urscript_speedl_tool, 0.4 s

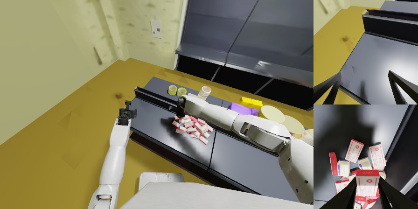R 206 781 435, 7 100 0, 21 -2 98, 38. L -226 718 452, -6 61 79, 99 14 -3, 89. Base. Camera 896, 0 82 58, 100 0 0

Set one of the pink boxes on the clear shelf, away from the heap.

speedl(in_tool([-0.014, -0.009, -0.003, 0.04, 0.02, 0.05]), a=5) # right
rq_move(153) # right
speedl(in_tool([0.000, 0.000, 0.000, 0.00, 0.00, 0.00]), a=5) # left
rq_move(3) # left
set_base([0.000, 0.000, 0.000])
